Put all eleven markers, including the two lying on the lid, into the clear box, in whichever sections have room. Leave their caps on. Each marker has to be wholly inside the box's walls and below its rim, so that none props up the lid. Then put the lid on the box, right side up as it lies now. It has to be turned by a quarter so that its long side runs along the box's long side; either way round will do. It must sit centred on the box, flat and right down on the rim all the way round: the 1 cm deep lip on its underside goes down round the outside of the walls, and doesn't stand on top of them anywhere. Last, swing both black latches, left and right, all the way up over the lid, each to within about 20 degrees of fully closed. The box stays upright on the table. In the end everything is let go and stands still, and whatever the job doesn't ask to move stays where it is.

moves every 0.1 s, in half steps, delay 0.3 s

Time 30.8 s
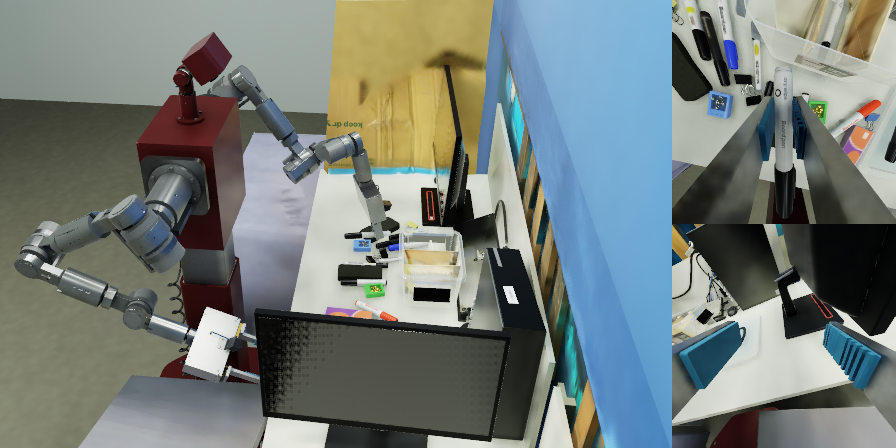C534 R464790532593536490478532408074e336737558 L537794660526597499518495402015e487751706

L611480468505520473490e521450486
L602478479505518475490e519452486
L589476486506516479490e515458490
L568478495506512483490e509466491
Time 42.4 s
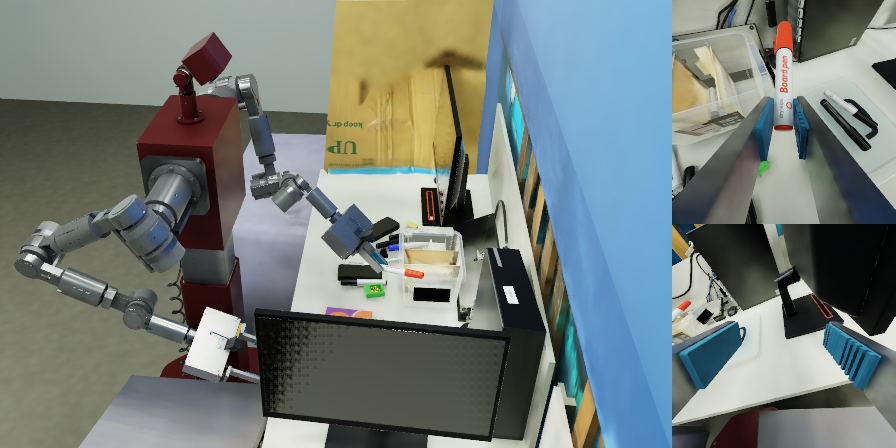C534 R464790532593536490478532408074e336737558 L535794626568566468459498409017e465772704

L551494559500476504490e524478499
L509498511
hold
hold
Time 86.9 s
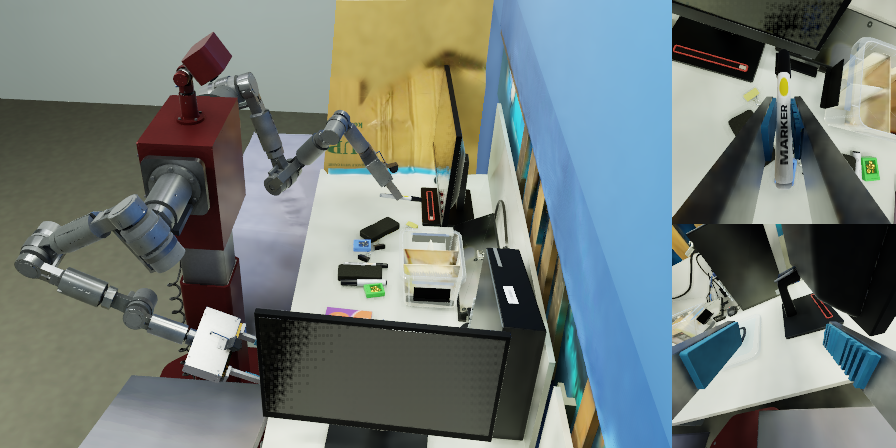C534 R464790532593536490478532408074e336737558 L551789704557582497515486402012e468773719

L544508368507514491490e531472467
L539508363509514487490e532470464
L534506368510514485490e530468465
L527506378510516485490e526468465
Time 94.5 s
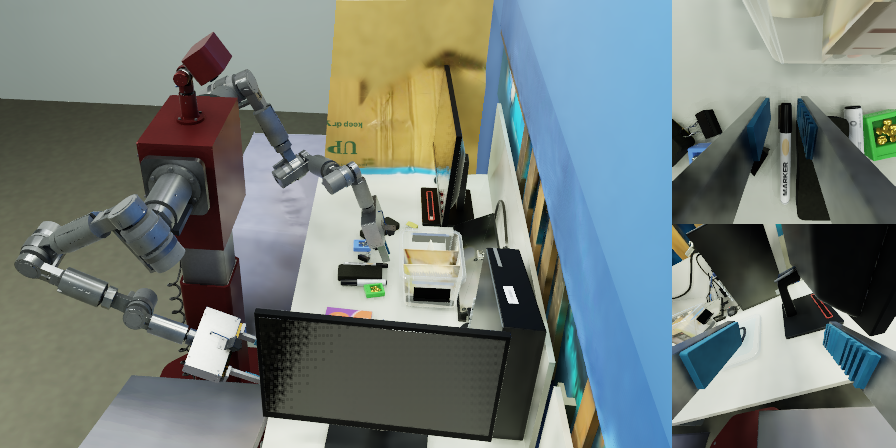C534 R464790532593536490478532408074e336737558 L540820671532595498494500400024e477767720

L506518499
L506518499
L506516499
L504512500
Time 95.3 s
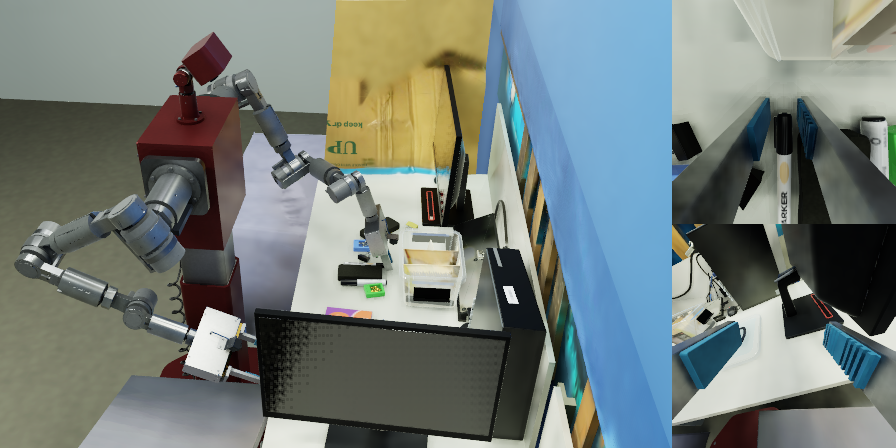C534 R464790532593536490478532408074e336737558 L541827671531595497493499400024e476767720

L492502501
L494502501500500500475
L498500500500500500475
L500500500500500500485
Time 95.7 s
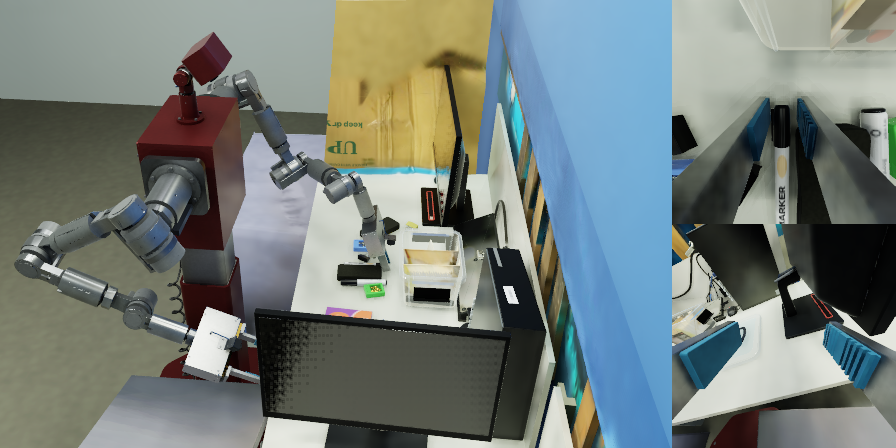C534 R464790532593536490478532408074e336737558 L539828670531595497493499400024e475768720

L500500500500500500485
L500500502500500500485
L496488500
L492478501
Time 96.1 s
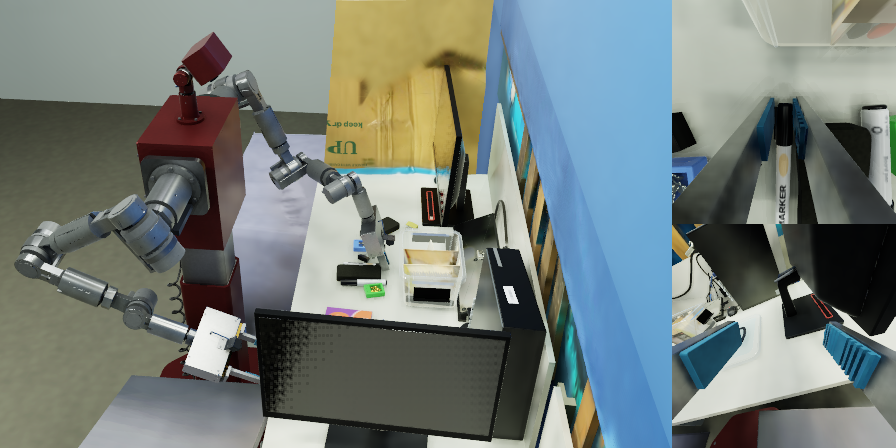C534 R464790532593536490478532408074e336737558 L539827670532595497493499400016e475769721

L492476501
L496486500e497502490
Le497502490
hold
hold
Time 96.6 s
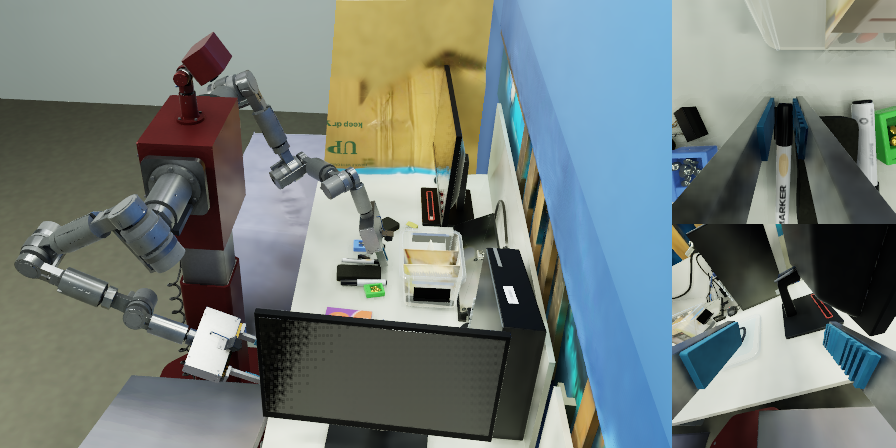C534 R464790532593536490478532408074e336737558 L538824671532595497493499400016e475769721

hold
L502482498500498502490e512490497
L499436492498494504490e531470493
L493388487496490504490e551450490
L483366492498492504490e557438490
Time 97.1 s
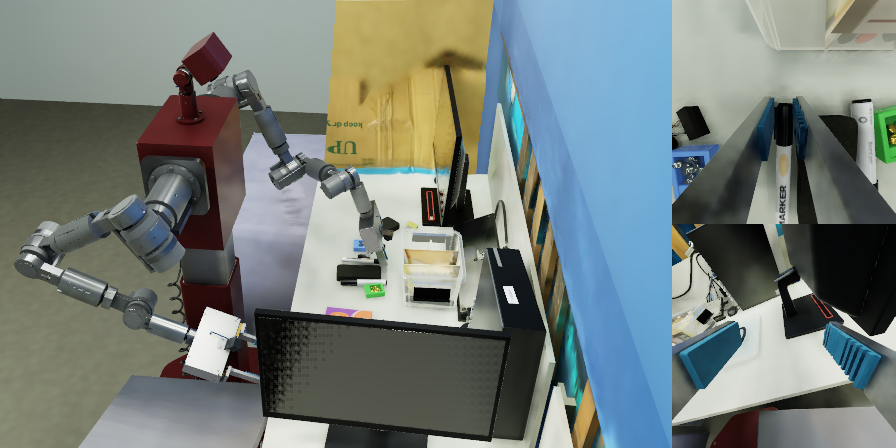C534 R464790532593536490478532408074e336737558 L537823671531595498493500400016e477767720

L480376500502496502490e551438490
L484418504e534456494
L492468503e514482496
L498494500
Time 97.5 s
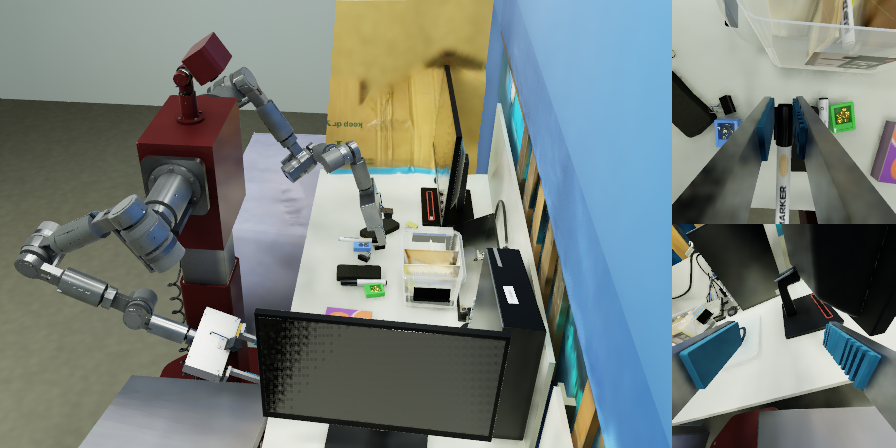C534 R464790532593536490478532408074e336737558 L534796669529596498500498400016e485758718

hold
hold
hold
L506500495e502496496
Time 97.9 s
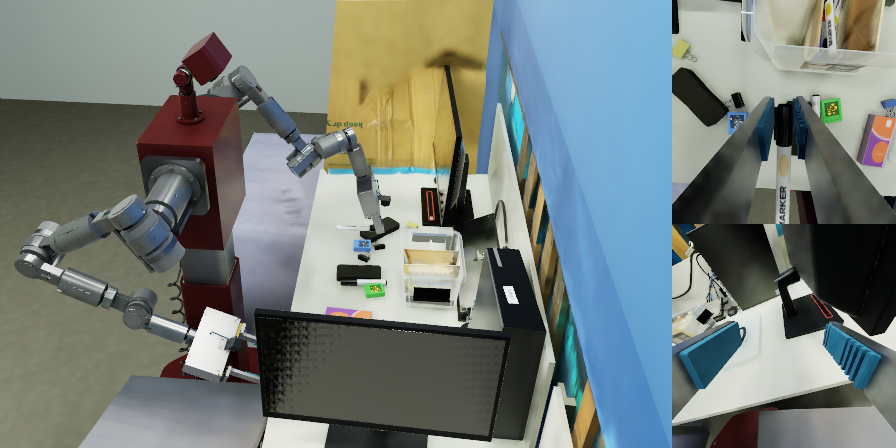C534 R464790532593536490478532408074e336737558 L534794669528596499500499400016e488754717

L520500482500498496490e505492487
L538498462497498492490e508486479
L554496444493500489490e509480471
L567494432492500485490e510474467
L579490427492500481490e512468460
L586484424492502479490e511464457
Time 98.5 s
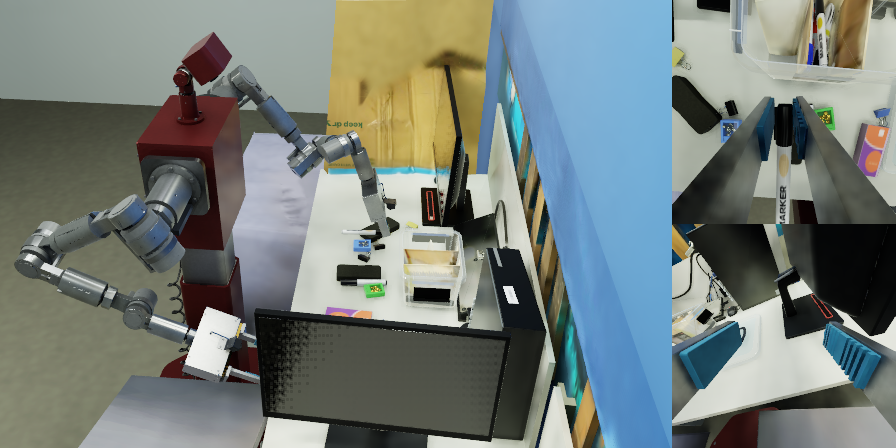C534 R464790532593536490478532408074e336737558 L541794662533594497501496400016e489751713

L586480424493504477490e509460455
L585476428495506476490e507458455
L581472435495508476490e505458457
L574468442497508476490e504462459
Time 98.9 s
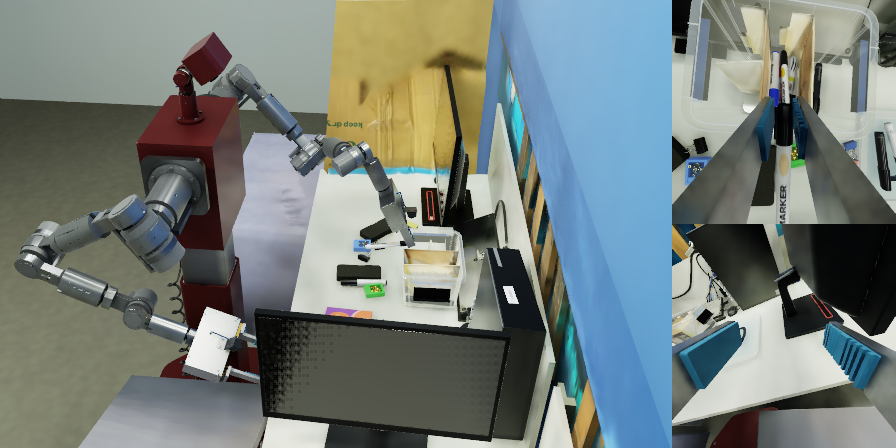C534 R464790532593536490478532408074e336737558 L559791647547588491499491400016e491744705

L561470449500506478490e500464464
L548472459498506482490e499470470
L535478472499506488490e500478480
L520488484501504492490e499486488
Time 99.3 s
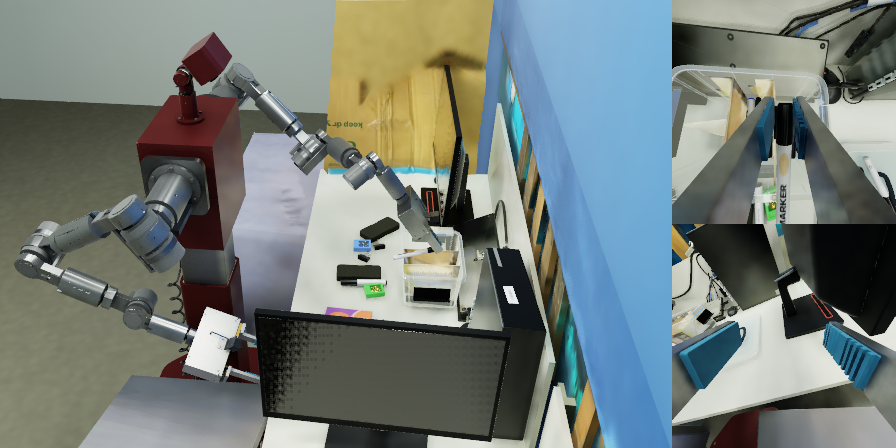C534 R464790532593536490478532408074e336737558 L574786635560579487492490401016e492737697

L507494493e500494496
hold
hold
hold
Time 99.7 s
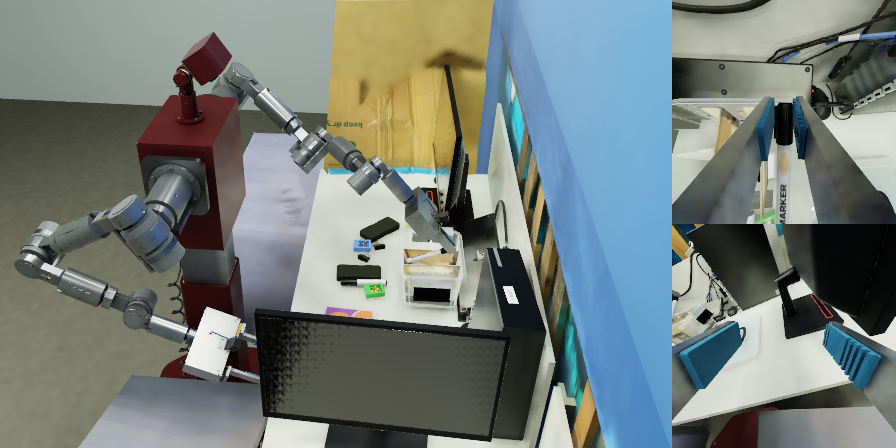C534 R464790532593536490478532408074e336737558 L579783631565575485488491401016e492733694

hold
L500512500
L500524500500500496490
L498528500499500494490
L498530500499500494490
L498530500e484536500
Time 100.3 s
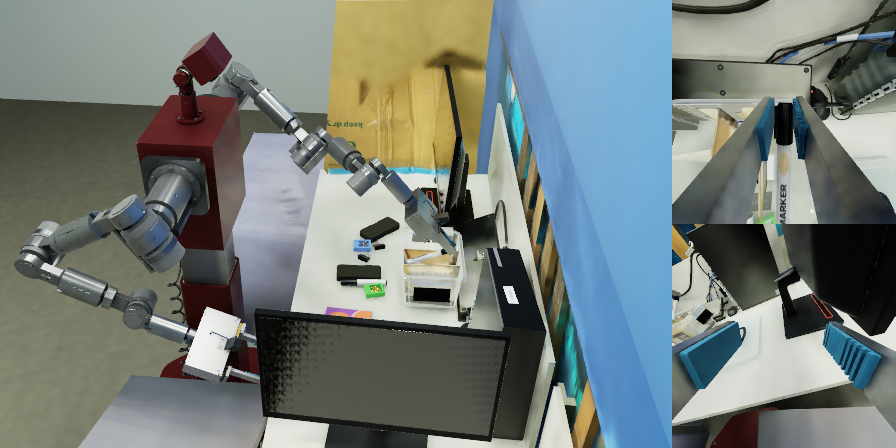C534 R464790532593536490478532408074e336737558 L579786631566573485488491401016e491736694

L498524500500500496490e483532496
L498524498500500496490
L500526500499500494490
L498528500
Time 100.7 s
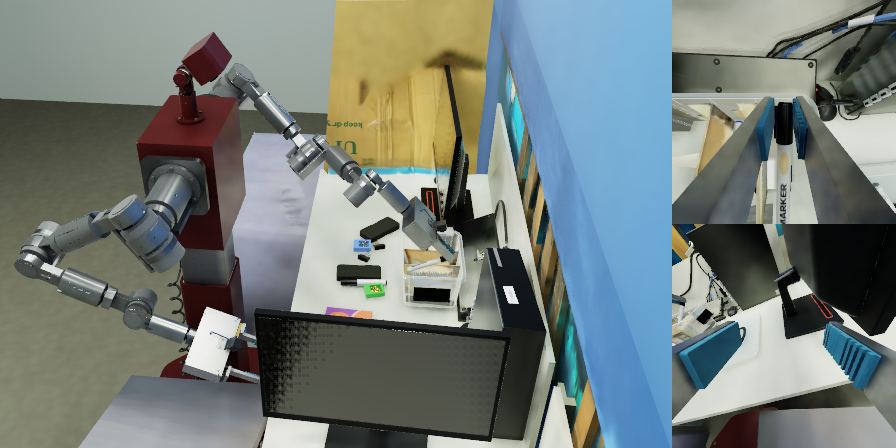C534 R464790532593536490478532408074e336737558 L579791631569571485488491401016e489741695

L498530502500502496490
L498528500499502494490e482530500
L498524500e481528494
L498526500500500496490
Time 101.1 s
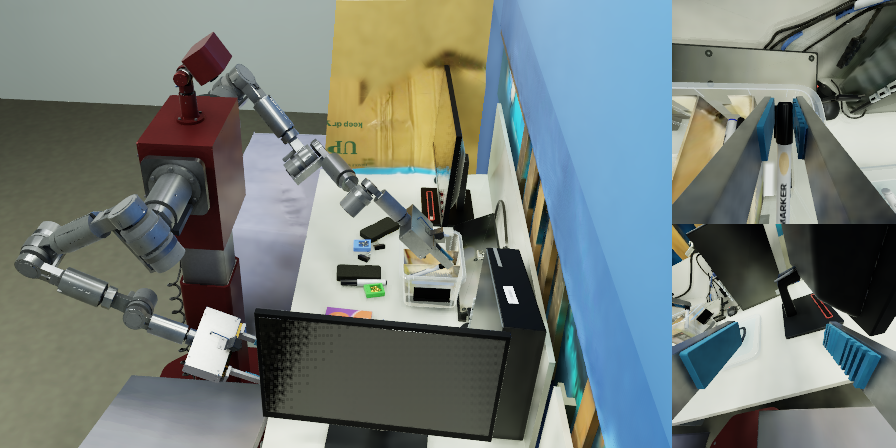C534 R464790532593536490478532408074e336737558 L579796631571569484487490401016e487745695

L498526500499500494490
L498530500499500494490
L498528500
L498528500502500496490
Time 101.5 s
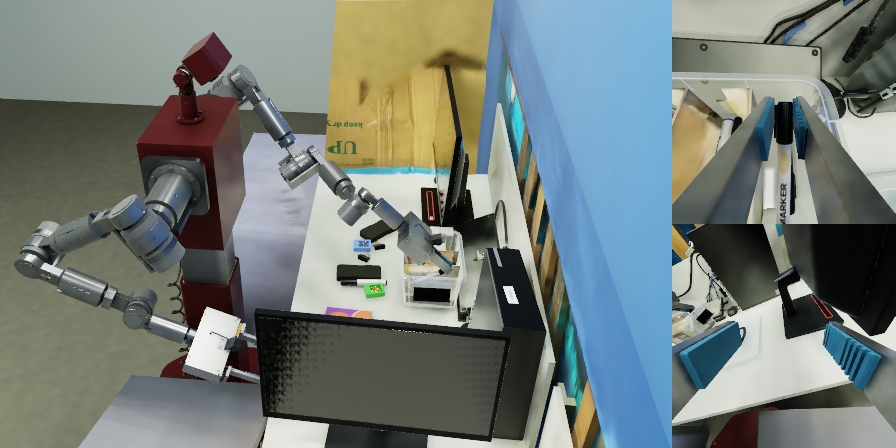C534 R464790532593536490478532408074e336737558 L578801631574566484487490401016e484750695

L498524500499500494490
L500512500500500498514
L500502498500500500509e493504493
Le493506495
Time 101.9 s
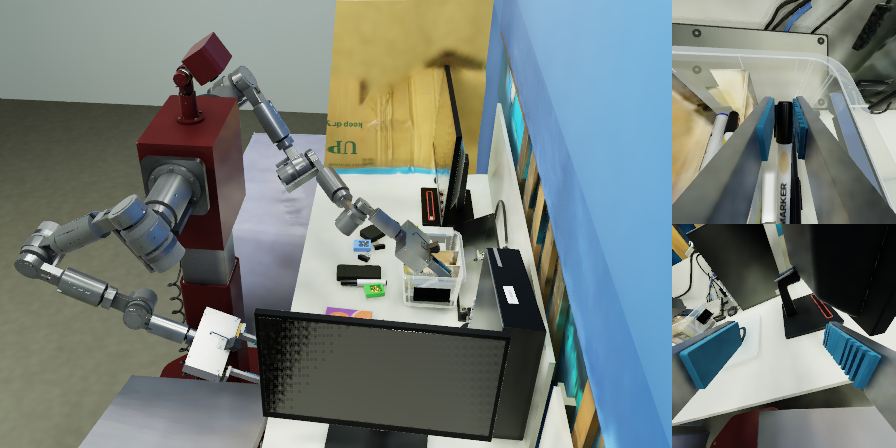C534 R464790532593536490478532408074e336737558 L578807631576563484487491401016e482752695

hold
hold
hold
hold
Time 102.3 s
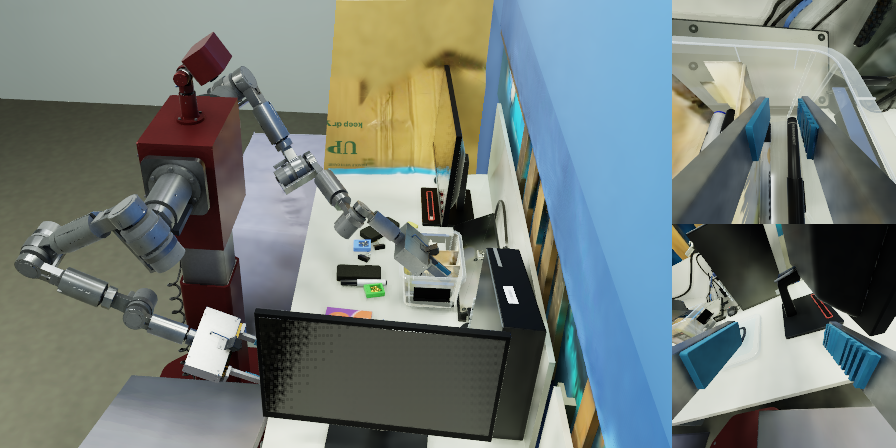C534 R464790532593536490478532408074e336737558 L578808631576563484487491401025e481754694

L500488502
L500476500
L500472500
L500472502
L500478502
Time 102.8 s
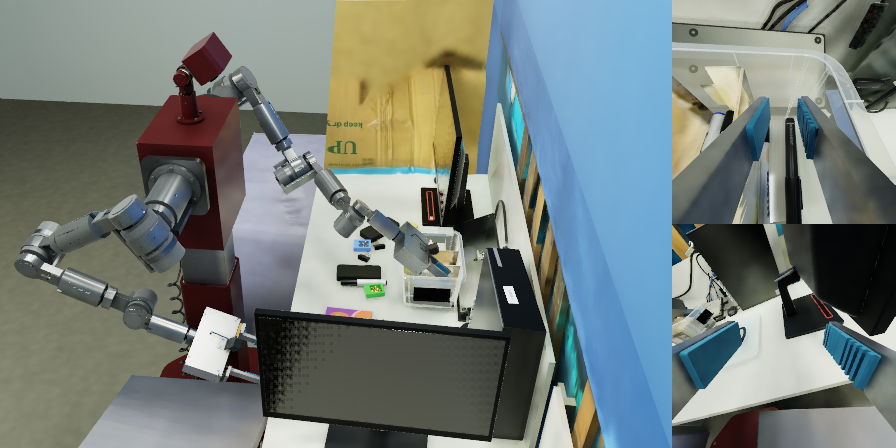C534 R464790532593536490478532408074e336737558 L578805630576563483486491401025e481753695

L500478500
L500474500
L500472500
L500472500
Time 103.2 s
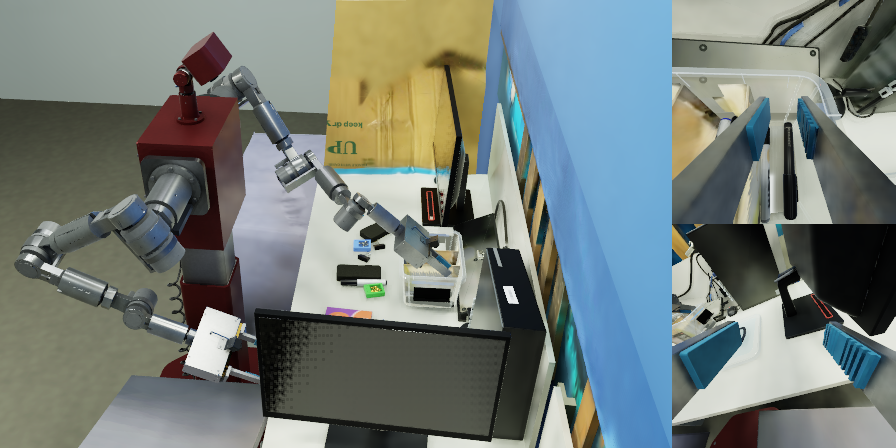C534 R464790532593536490478532408074e336737558 L578800630576563483486491401025e482753695

L502476500
L502488500
hold
hold
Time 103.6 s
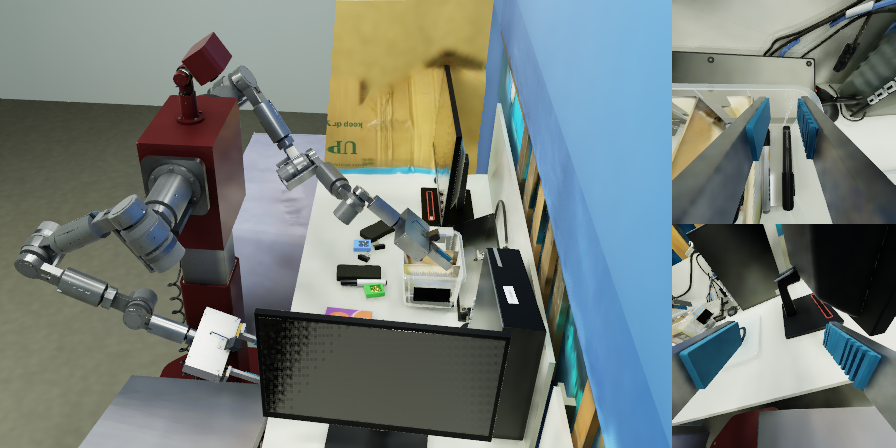C534 R464790532593536490478532408074e336737558 L578794630576563483486491401025e483752696

hold
L492500501e498502500
L472500499502500504500e494508503
L445502496505498510500e490514501
L421502495505500513500e486520502
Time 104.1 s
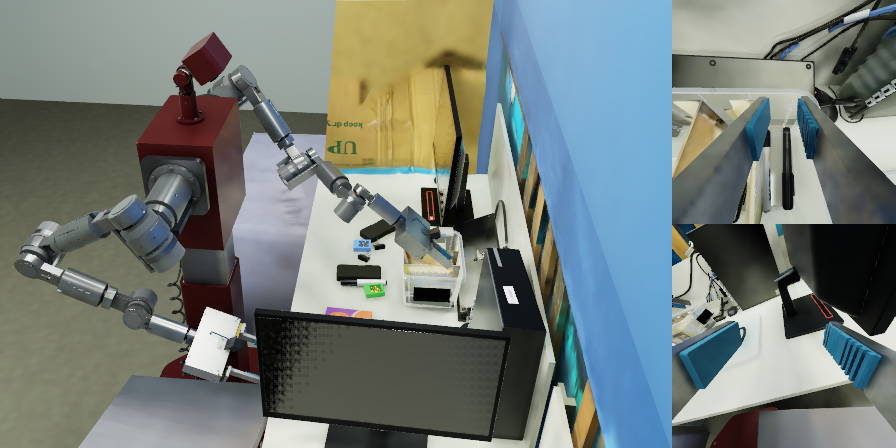C534 R464790532593536490478532408074e336737558 L578793630576562483486490401025e483752696

L401504499506502515500e483526506
L390508504506502517500e481528508
L388508508508504517500e483524506
L396508509508506517500e482522504
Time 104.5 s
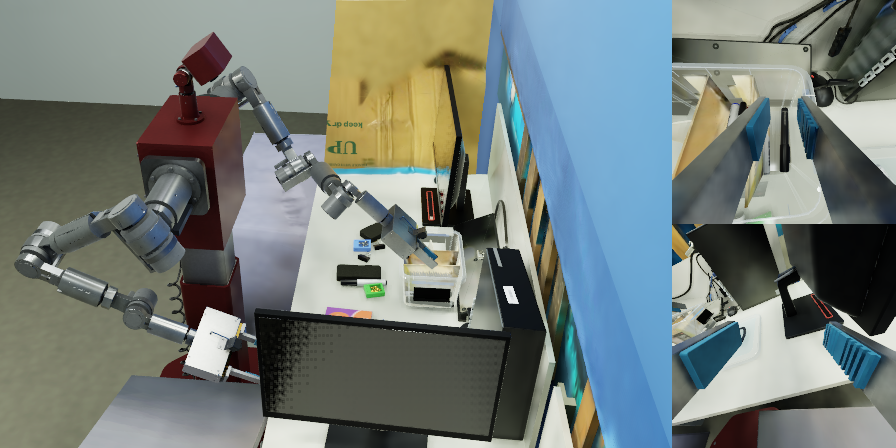C534 R464790532593536490478532408074e336737558 L562793630570570486487493401025e481755696

L417506511505504513500e486518504
L449504508503502508500e492510503
L480502504e496504500
L496502502
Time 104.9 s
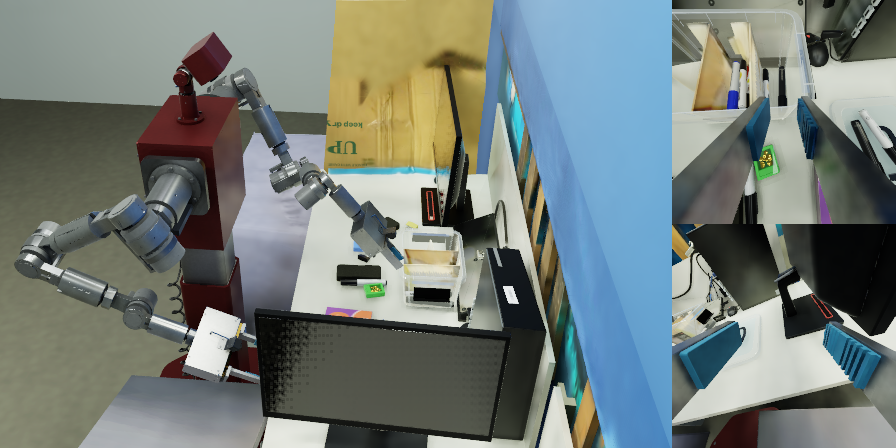C534 R464790532593536490478532408074e336737558 L540795632561578488485496401025e477760697

hold
hold
hold
L502530522501496510500e497508510
